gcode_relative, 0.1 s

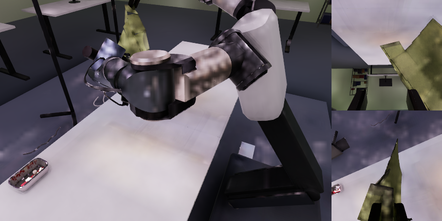R 534 -78 548, 47 10 -88, -34 -90 -28, 12. L 336 172 332, 1 -77 -64, 100 1 0, 45. Camera -84 792 755, 36 -70 -61, -89 -46 0

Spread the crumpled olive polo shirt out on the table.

T1 G91 G1 X-2.2 Y-3.5 Z-1.0 A0.0 B0.5 C-5.9 S8.5
